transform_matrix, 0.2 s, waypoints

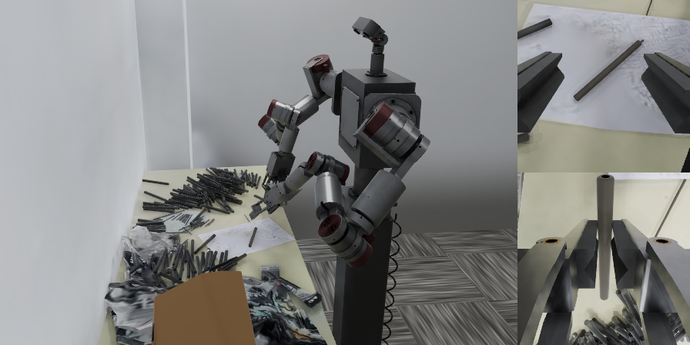R 283 -137 68, 24 -20 -95, 90 41 14, 10. L 338 104 121, 37 -61 -71, -86 -52 0, 58. Camera 516 1714 856, -10 -93 -34, -99 11 0
right matrix: -0.360 0.901 0.242 0.283 0.890 0.410 -0.201 -0.137 -0.281 0.143 -0.949 0.068; gripper: 0.010
left matrix: 0.364 -0.857 0.366 0.338 -0.605 -0.516 -0.607 0.104 0.708 -0.001 -0.706 0.121; gripper: 0.058

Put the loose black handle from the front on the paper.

right matrix: -0.354 0.904 0.239 0.285 0.893 0.403 -0.201 -0.136 -0.278 0.142 -0.950 0.069; gripper: 0.000
left matrix: 0.356 -0.857 0.372 0.338 -0.601 -0.515 -0.612 0.104 0.716 -0.006 -0.698 0.121; gripper: 0.060
